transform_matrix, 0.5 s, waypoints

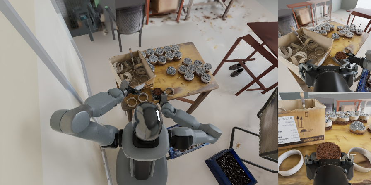R 492 -135 33, 83 15 -54, 19 -98 0, 82. L 412 63 262, 63 -40 -67, -54 -84 0, 101. Camera -187 43 1271, 48 -1 -88, 0 -100 1
right matrix: 0.531 0.186 0.827 0.492 0.105 -0.983 0.154 -0.135 0.841 0.005 -0.541 0.033; gripper: 0.082
left matrix: 0.561 -0.540 0.627 0.412 -0.358 -0.841 -0.405 0.063 0.746 0.003 -0.666 0.262; gripper: 0.101

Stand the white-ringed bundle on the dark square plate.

right matrix: 0.530 0.186 0.827 0.491 0.100 -0.983 0.157 -0.133 0.842 -0.001 -0.540 0.023; gripper: 0.041
left matrix: 0.555 -0.569 0.607 0.409 -0.377 -0.822 -0.426 0.033 0.741 0.008 -0.671 0.243
